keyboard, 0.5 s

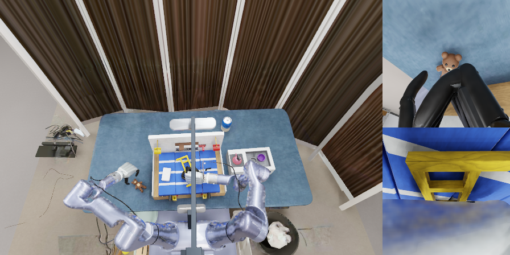R -12 1279 456, -24 75 62, -93 1 -37, 51, tips -21 87 131, -33 128 146, -31 77 88, -46 80 76, -61 81 63. L -358 1331 415, 26 89 -38, 54 20 82, 57, tips 23 85 126, 42 133 141, 32 81 73, 48 82 65, 64 82 55. Camera 1389, 0 86 51, 100 0 0

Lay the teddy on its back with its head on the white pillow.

R> r18 w1 x50
